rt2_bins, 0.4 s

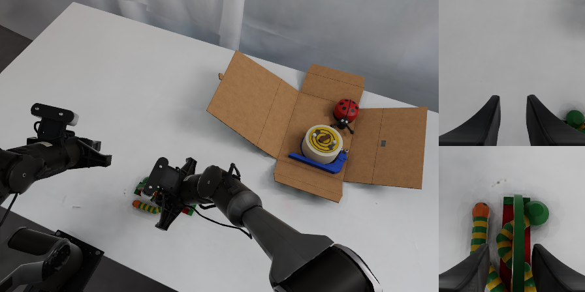R 211 178 47, -4 64 -76, 100 7 0, 34. L 216 334 153, 63 11 -77, 17 -99 0, 22. Camera 26 -50 732, 45 20 -87, 41 -91 0

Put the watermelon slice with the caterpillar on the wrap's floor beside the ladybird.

0 128 127 128 128 128 128 168 128 128 128 128 128 128 200
